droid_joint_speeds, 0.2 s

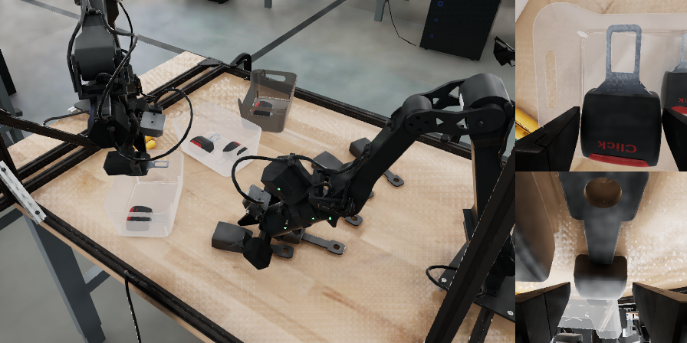R joints 24 108 44 25 3 0, -175 -46 30, -26 73 -63, -93 -37 -4, 59. L joints -40 110 92 -79 -10 -75, -195 189 120, 22 -2 -98, -82 -55 -17, 51. Camera -647 -421 705, 62 44 -65, 58 -82 0

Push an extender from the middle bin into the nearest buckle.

[-0.01, 0.09, 0.00, 0.10, -0.01, -0.01, 0.25, 0.00, 0.00, 0.00, 0.00, 0.00, 0.00, 0.87]
